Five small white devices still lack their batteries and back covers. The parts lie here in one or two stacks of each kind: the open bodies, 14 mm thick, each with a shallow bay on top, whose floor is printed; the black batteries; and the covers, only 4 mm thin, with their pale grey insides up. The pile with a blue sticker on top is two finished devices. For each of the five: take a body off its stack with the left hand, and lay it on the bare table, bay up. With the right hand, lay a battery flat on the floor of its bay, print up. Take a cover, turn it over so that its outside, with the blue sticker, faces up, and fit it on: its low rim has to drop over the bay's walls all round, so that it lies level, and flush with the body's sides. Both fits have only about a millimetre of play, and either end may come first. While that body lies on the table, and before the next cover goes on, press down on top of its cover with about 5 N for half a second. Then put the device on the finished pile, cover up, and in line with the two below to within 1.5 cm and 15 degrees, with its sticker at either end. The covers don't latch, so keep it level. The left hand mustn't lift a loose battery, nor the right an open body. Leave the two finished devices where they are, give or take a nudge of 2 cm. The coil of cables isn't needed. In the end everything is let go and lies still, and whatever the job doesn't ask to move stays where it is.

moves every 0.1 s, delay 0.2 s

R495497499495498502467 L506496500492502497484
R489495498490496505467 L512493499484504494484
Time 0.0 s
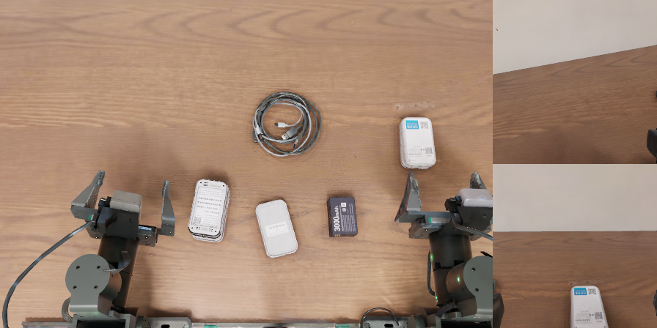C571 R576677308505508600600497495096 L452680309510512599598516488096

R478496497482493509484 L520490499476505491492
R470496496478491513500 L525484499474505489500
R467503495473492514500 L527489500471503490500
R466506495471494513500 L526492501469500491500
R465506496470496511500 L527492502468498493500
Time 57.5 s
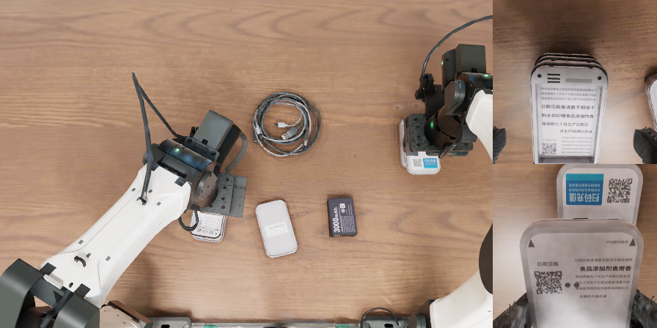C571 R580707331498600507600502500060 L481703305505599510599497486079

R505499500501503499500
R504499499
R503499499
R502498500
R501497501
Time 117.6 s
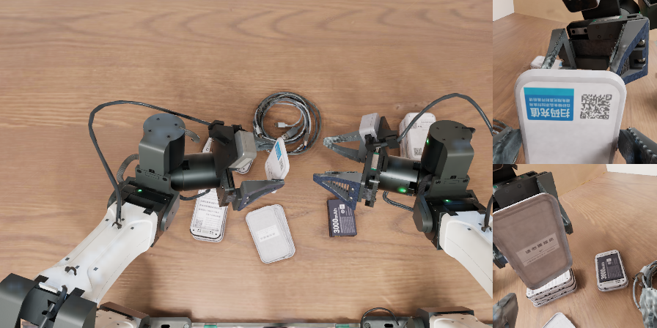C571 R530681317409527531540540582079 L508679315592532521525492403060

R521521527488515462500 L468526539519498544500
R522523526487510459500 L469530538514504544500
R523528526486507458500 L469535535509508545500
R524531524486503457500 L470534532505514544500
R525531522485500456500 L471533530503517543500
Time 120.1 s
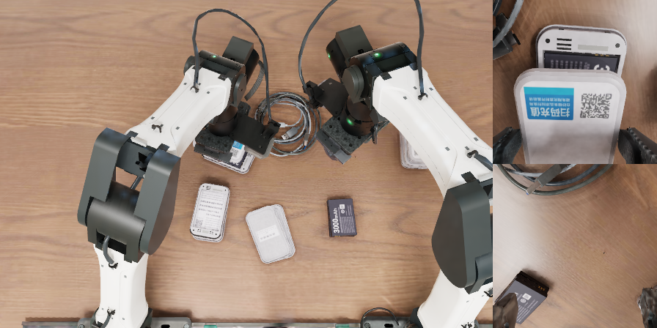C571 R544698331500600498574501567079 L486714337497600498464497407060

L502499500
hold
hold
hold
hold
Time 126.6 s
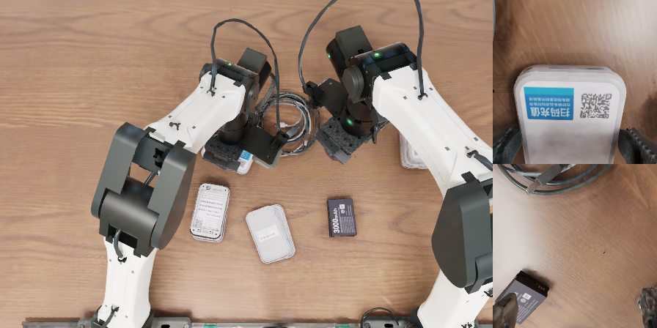C571 R544698331500600498574501567079 L490719334496600494461493408060

L502499504
L501500503501500500500
L501500503
L502500503
L502500504
L502500504
L501500503
L501500503
L501500503
L501499503
L501500503
L501499503
L500499502
L500499502
L500499502
L500499502
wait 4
L500500500500500500514
L500500500500500500507
hold
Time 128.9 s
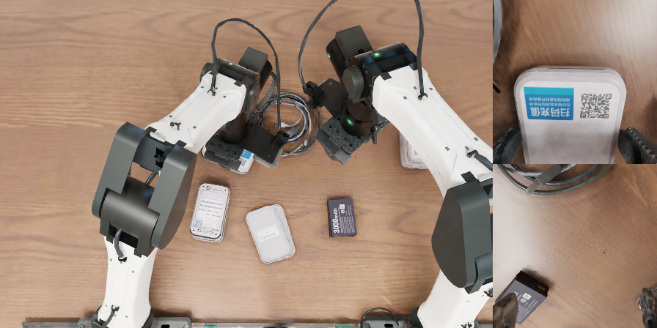C571 R544698331500600498574501567079 L490719335496600494461493408064

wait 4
L499500499
hold
L498500496498500500500
L497500494497500501500
L496500493497500501500
L496499493497500501500
L496500493497500501500
L497499493497500501500
L497500494
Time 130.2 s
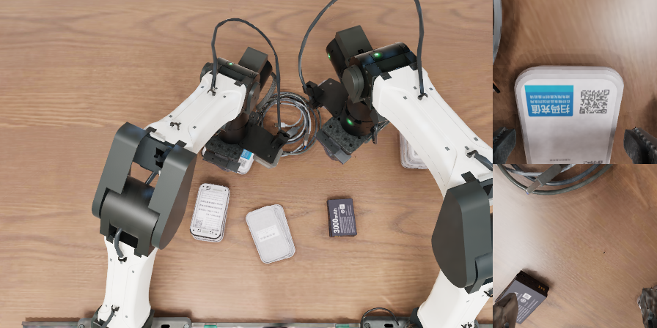C571 R544698331500600498574501567079 L490719334496600494461493408067

L497500494
L497500495
L497500495
L498500496
L499500497
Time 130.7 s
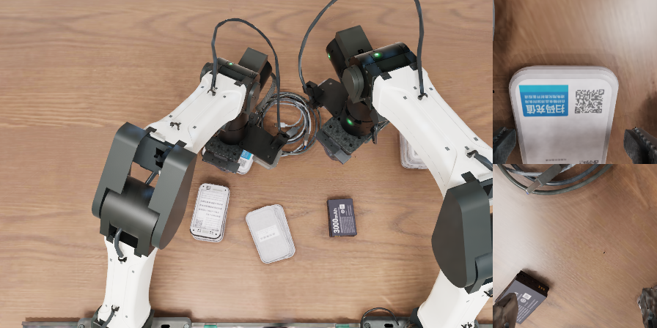C571 R544698331500600498574501567079 L490719334495600493461491409067

L499500498
L499500498
hold
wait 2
L501492501502500499511
L502484503504500498511
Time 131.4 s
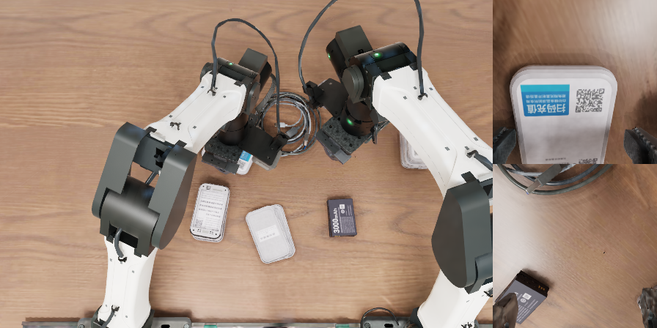C571 R544698331500600498574502567079 L490719333495600492461491409067

L503475506507500496506
L504466508510500495500
L503471509512501494500
L501483509511501494500
L499498507510501495500
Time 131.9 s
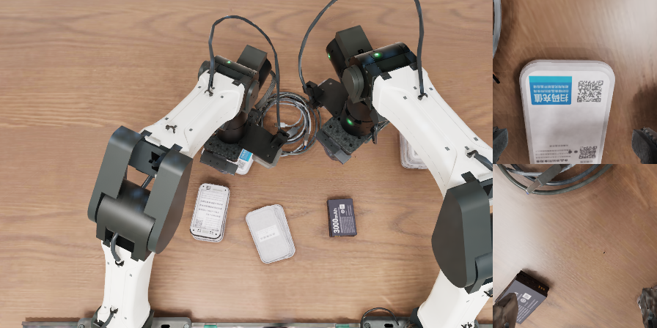C571 R544698331500600498574502567079 L490713334497600497460496408077

L497505507509501496500
L496502505506501497460
L496496504504500498460
L497495505503500499473
L498496505503499499492
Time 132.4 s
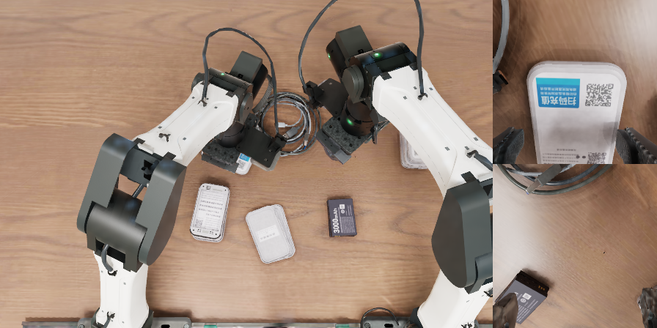C571 R544698331500600498574502567079 L490717335500600503458503409038

L497501504502499499500
L497505502500499500500
L496512500498499501500
L495519499497499502500
L495518499497499502500
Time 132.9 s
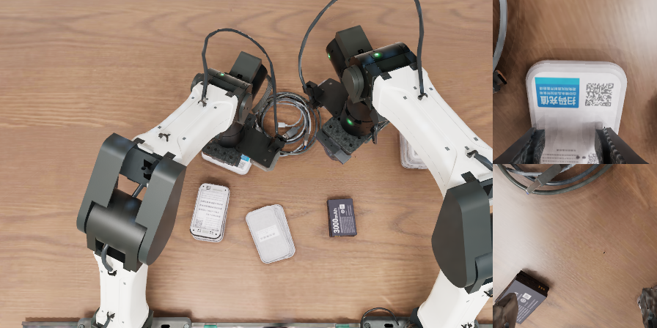C571 R544698331500600498574502567079 L490718335500600503458502409031

L496514500
L496514500
L496514500
L496514500
L495514500
L495514500
L496514500
L496514500
L495514500
L495514500
L496513500
L496514500
L496514500
L496514500
L497500503501499499500
L499486507505499498500
L500478508507499497500
L500471510509499496500
L495464507509491495500
L490459504508483495500
L482464498506471495500
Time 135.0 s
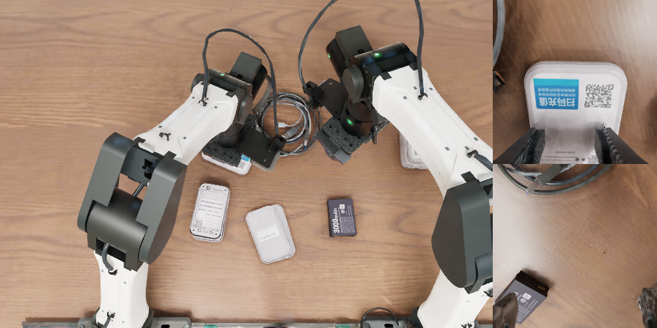C571 R544698331500600498574502567079 L490716335501600504459504409031

L477472492504462495500
L474479488502456495540
L474480488502453495540
L474479489503452495529
L474479489503452495510
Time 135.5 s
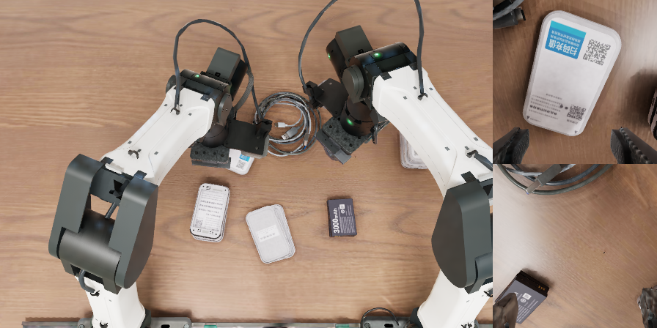C571 R544698331500600498574502567079 L482709332502600508498508400069

L474479489503452495505
L473480489503451495500
L473481488503451495500
L473481488503451495500
L474482487503451495500
